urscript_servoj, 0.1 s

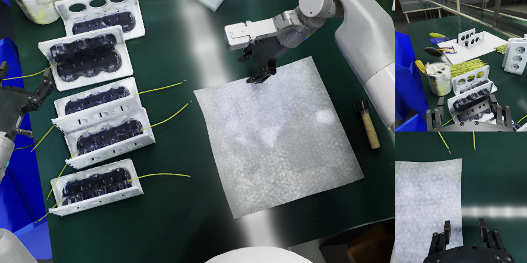R joints 68 25 -72 -49 11 5 79, 519 -102 49, -11 47 -88, 98 22 0, 46. L joints 2 13 -31 -125 -1 50 -47, 468 323 245, 93 -25 -26, -26 -97 -1, 70. Camera 124 49 1062, 25 -2 -97, -9 -100 0
servoj([1.1853, 0.4436, -1.2651, -0.8559, 0.1941, 0.0801, 1.3810]) # right
rq_move(89) # right
servoj([0.0366, 0.2215, -0.5439, -2.1778, -0.0253, 0.8690, -0.8278]) # left
rq_move(0) # left

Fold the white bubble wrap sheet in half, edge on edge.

servoj([1.2020, 0.4433, -1.2965, -0.8474, 0.2102, 0.0748, 1.3750]) # right
rq_move(88) # right
